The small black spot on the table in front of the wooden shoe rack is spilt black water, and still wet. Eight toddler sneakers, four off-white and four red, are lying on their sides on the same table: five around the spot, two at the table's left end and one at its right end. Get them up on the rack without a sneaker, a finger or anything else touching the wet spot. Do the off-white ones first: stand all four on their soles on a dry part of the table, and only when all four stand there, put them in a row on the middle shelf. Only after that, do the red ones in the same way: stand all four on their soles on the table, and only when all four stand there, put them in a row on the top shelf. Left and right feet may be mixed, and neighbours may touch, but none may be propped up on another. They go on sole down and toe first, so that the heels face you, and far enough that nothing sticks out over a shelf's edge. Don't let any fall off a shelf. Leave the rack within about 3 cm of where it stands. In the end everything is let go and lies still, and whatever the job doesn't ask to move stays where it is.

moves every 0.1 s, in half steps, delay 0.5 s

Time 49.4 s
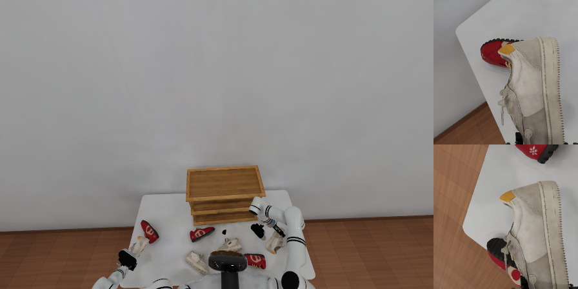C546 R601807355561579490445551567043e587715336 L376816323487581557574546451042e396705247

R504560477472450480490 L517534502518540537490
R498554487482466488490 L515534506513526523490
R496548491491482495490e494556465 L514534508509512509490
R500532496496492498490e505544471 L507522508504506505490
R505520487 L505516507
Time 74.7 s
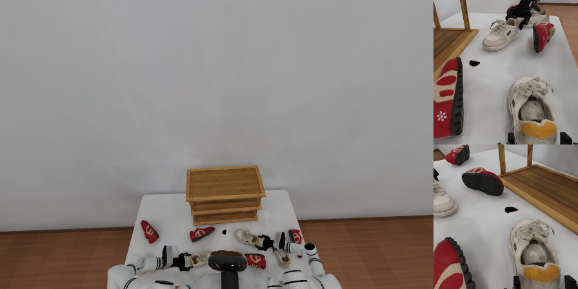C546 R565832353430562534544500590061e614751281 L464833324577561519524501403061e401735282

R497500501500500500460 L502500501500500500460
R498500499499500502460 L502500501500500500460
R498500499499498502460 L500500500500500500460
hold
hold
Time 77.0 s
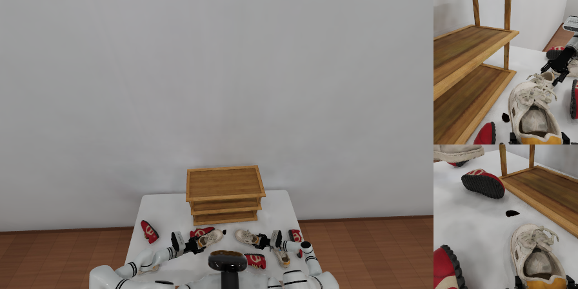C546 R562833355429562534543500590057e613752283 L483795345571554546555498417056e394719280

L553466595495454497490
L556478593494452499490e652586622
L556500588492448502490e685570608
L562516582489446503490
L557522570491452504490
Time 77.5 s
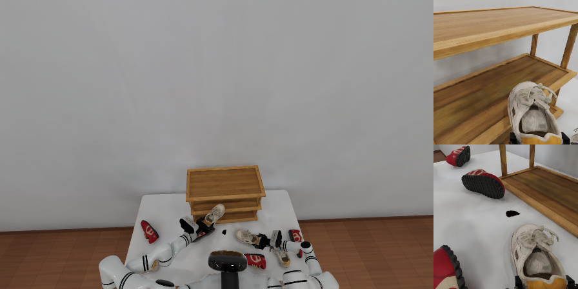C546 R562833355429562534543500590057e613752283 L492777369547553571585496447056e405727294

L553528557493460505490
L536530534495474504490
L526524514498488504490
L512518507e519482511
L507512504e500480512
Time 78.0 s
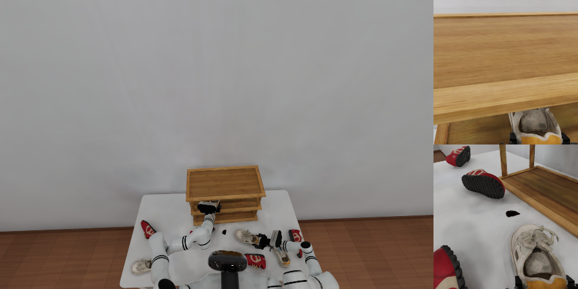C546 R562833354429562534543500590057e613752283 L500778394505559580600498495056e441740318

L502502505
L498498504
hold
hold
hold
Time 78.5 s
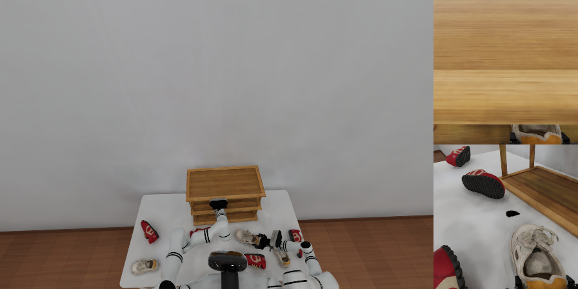C546 R562833354429562534543500590057e613752283 L505785398493562578600500508056e459738322

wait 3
L502498501500500500514
hold
L499500493
L499500486
L499502465e494490506
L499502447e494490506
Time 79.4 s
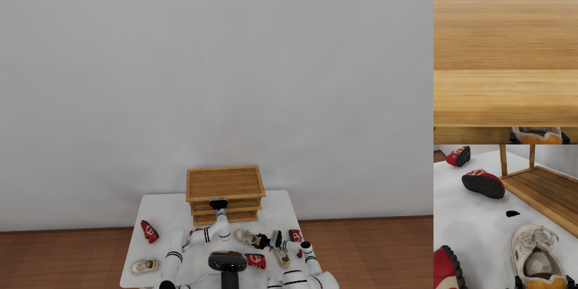C546 R562833354429562534543500590057e613752283 L505785399493561579600500508057e459737323

L490502447498496499500
L482510446498494499500
L469522449496490500500
L462528454495486497500e489510494
L453532456495484497500e487508495
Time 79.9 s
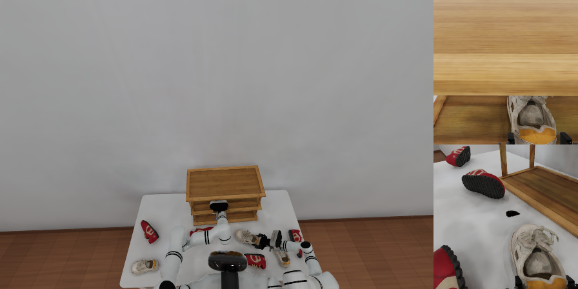C546 R562833354429562534543500590057e613752283 L505784392494561579600500508061e458737323

L448530458494484499500
L437538452492478498500
L429544447493474496500
L412554440493468496500
L396562436491460495500e467528473
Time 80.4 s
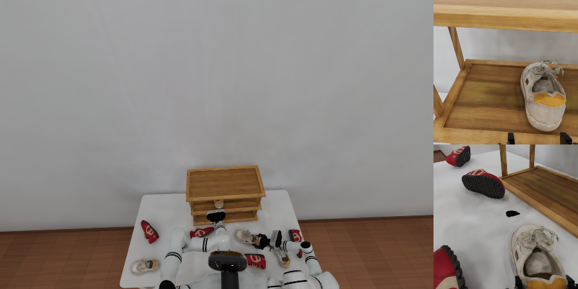C546 R562833354429562534543500590057e613752283 L498788380488563577598497518061e456740321

L387566436491454495500e465526472
L381564439494452499500
L375564436495446502500
L376564432495442502500
L383558422494438503500
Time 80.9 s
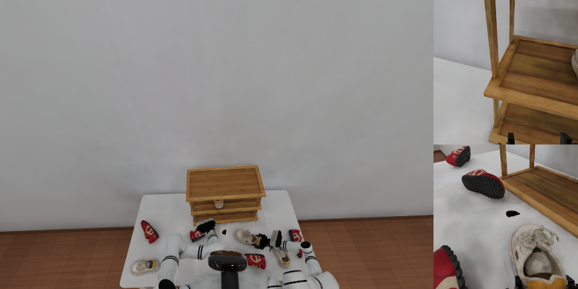C546 R562833354429562534543500590057e613752283 L479800367472568568590494543061e451746315

L388552413494434506500
L399544406495434509500e503518474
L407538399496434511500e505514482
L418528400495438513500
L426524398495440513500
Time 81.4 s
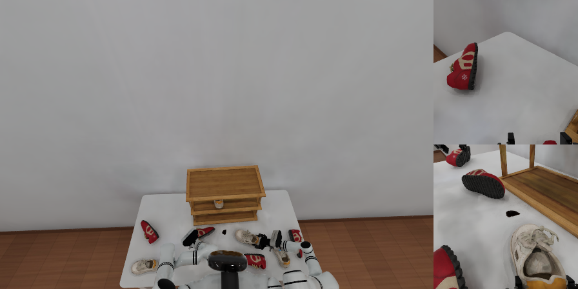C546 R562833354429562534543500590057e613752283 L448815351444570544558495581061e444753307

L436530421497458510500
L442538443496474507500
L456534469498486504500e482498499
L467528484499494502500e481494506
L483514498
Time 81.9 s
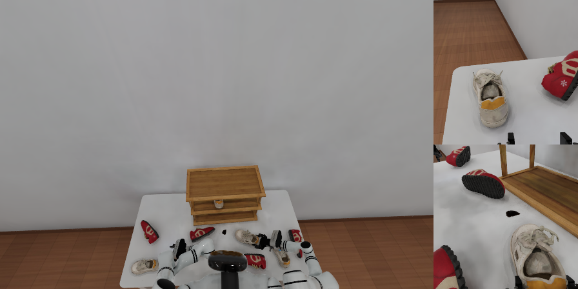C546 R562833354429562534543500590057e613752283 L425823327423564504503498600061e444757301

L495504497
hold
hold
hold
hold
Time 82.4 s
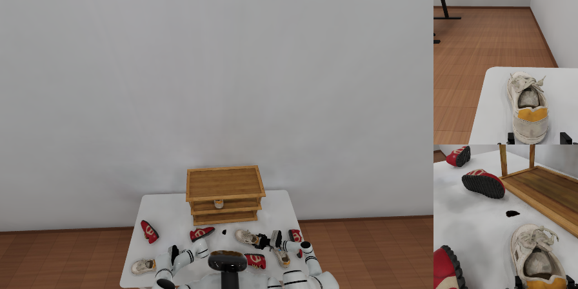C546 R562833354429562534543500590057e613752283 L415831320421561494492499600061e442758299

R498486499 L492502498
R498470499500502500490 L485502499
R494434499502506501490 L470504497
R489408494504510502490 L463508496
R479382488505512503490 L460508494
R475370484504518502490 L460506494e470488501
R472364494504520502490 L464504494e472488505
R470366500504522502490 L470502500
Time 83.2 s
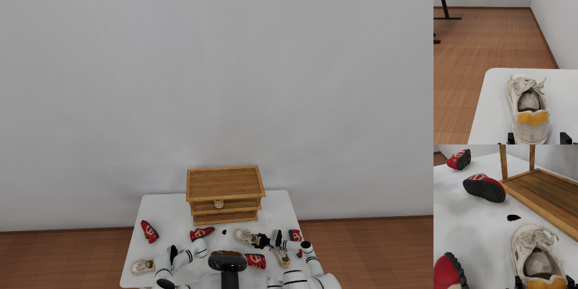C546 R561826354429561535546502589057e616749278 L412831320421561494492499600061e439757299

R473382520506522501490 L481502501
R475396537508520502490 L486502497
R475420562506524501490 L493502496498498499460
R474432581506526501490 L497502496498498499460
R461448604507532499490 L497502496500498500460
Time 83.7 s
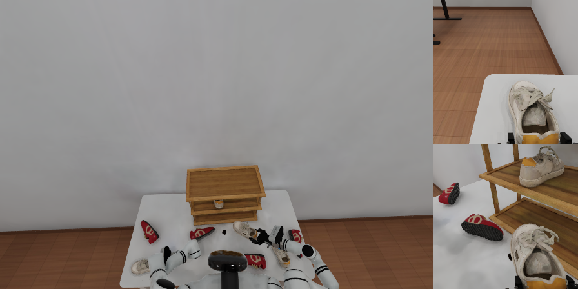C546 R553794353434558548562506578057e625737266 L404833320421561494491499600061e434756298

R448460620504538500490 L499502497500500500460
R425476621503544499490 L499502497498500499460
R410488617502548496490
R395506595500544496490
R392520580498542495490e308516595
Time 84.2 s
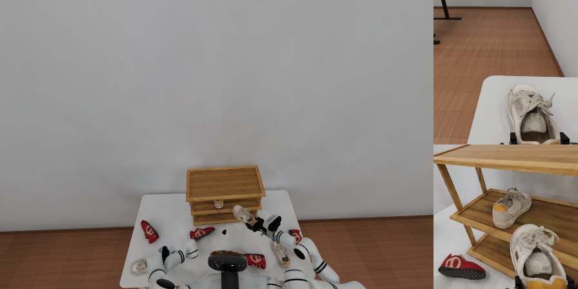C546 R549777369451559564582506557057e621737278 L402833320421561493491500600056e432755298

R418530546497528496490
R442526523499512497490
R477522513e487486520
R488512505e513484521
R502500508
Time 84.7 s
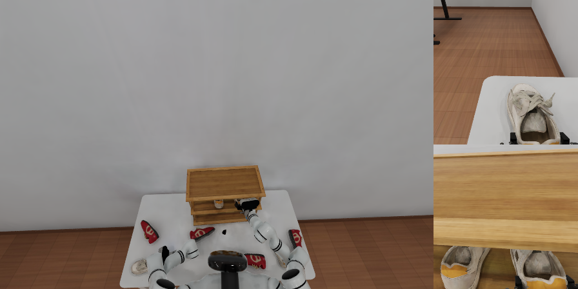C546 R534780398489561578599501514057e589755309 L402833320421561493491500600056e432755298

R503496506
R498496504
R496496503
R496496503
R499496502
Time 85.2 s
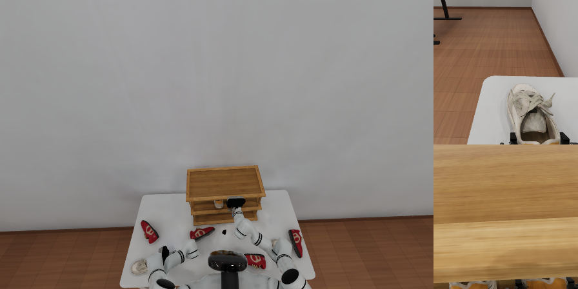C546 R527785400494562578600500508057e576754316 L402833320421561493491500600056e432755298

hold
R499496502
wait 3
R499498502502500501514 L499488497
L498472499499502497490
R500500491 L495442518501514494490
R501502482e516486513 L490420531501524489490
R504502463e522488510 L486402550501540482490
R512496454 L488392564501550478490
R518506446 L494392570504554477490
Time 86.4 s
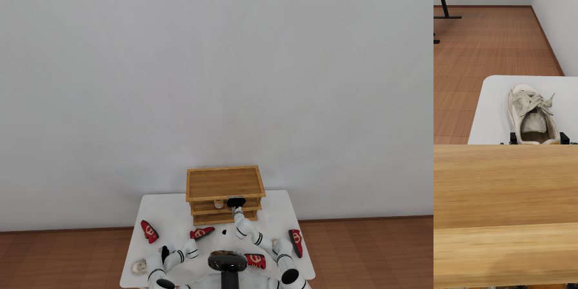C546 R527784401493561579600500508060e577754316 L403831320422563494492500600056e428752298

R525514446497498501500 L503400570504556472490
R537524450e553508470 L517416564504556472490e413360450
R547528455499498502500 L525424559506556473490
R559534455499496502500 L545434547506556473490
R565538452 L550438537507554474490
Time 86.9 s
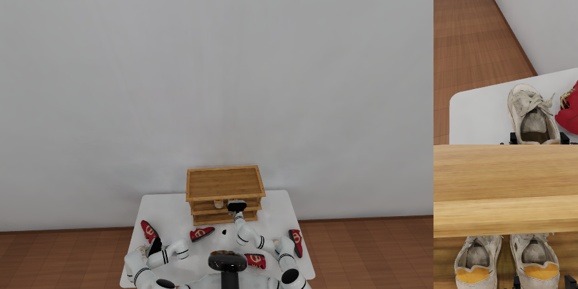C546 R528784391493561579600500509061e583753315 L406808334441577522532497595056e409735294

R584548439497498501500 L571442521510554474490
R595554427498496504500 L578436511514552474490
R615560415497498501500e610454341 L594442499514554478490
R622560407496498498500e593432327 L599442502516550479490
R622556398495500497500 L597452506514542483490
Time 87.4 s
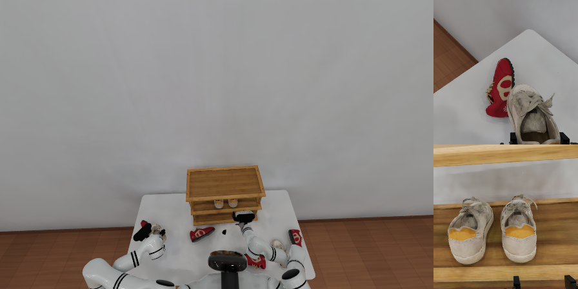C546 R538790379488561578599502513061e598754301 L420790350485587547574478563056e393704281

R621554393494498494500 L588460514513532489490
R616550388492498493500 L586470527512528495490
R616548386492500493500e456416334 L586474534513524498490
R606546382494500494500e399450326 L583482548512520507490
R597554373492502498500 L583484561514516512490
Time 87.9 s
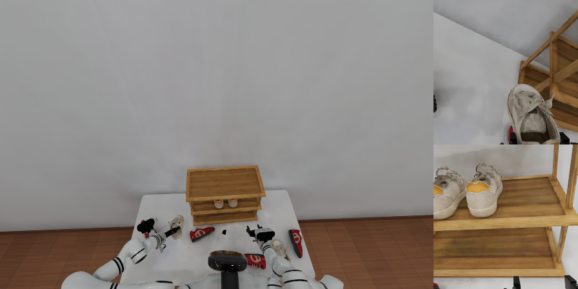C546 R562801359482559578598506518061e618743267 L446776351528579555588456519055e394686271

R586556376493504501500 L583490589520510522490
R578554383496506503500e401518452 L578500607524502531490
R570554402500508504500e449522485 L580510617528496536490
R575554413501508503500 L578520616528490536490
R548556451 L567528598526488532490
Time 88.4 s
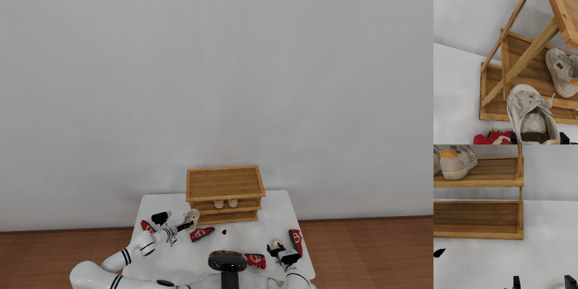C546 R590810334482561577597500523061e610727232 L465772361535575556591458499055e397695286

R526556487 L558530582525488530490
R506542517 L539532549516490520490
R500532525 L529526525510496510490
R497516519 L512518511504498505490
R498508504 L504512505
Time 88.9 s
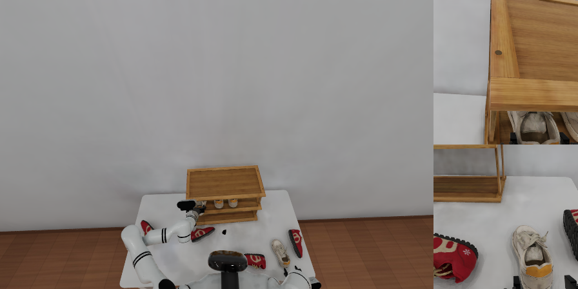C546 R608824310485562577598499520061e593733223 L477778390504568573599490503055e418715318

L503502504
hold
hold
hold
hold
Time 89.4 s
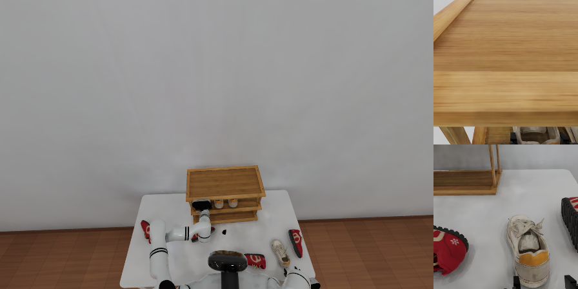C546 R609830314484561577598500520061e594739228 L482785397493562578600500508055e436723326

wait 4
R496500507500496500500 L499500502500500500514
R495502513500492500500
R491504525500492500500 L499500497
R489506533 L499502493
R489506537 L500500475
R490506538 L502500460
R491506534 L502504446
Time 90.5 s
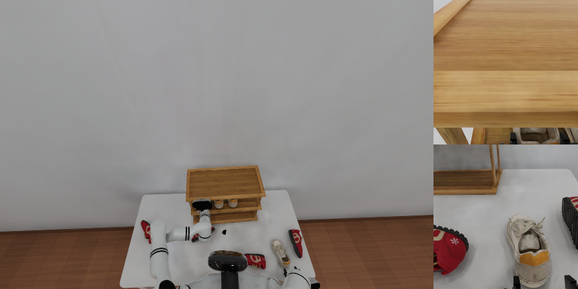C546 R608831315483561577598500522061e595740229 L482784397494561579600500508060e436724326

R491504529 L500506438496504503500
R494504519 L497512435491512504500
R495502513e512498507 L492514436486516504500
R496502507500498500460e511496504 L479520431482522508500
R503498504499498497460 L473526428478530511500
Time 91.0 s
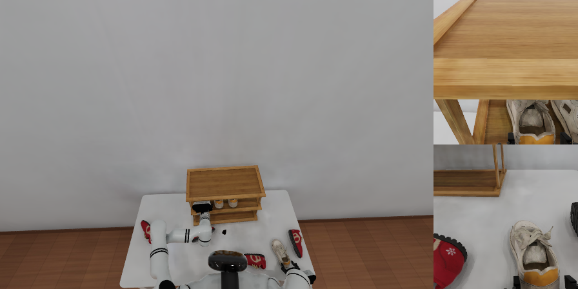C546 R606832323481561577597500523061e598742232 L483783391494561579600500508061e435724325

R502500501498500499460 L464534428473540512500
R501500498500500500460 L456540430472548514500
R501500498500500500460 L442546443474552513500e396418431
L437548456474556513500
L433546472480548512500
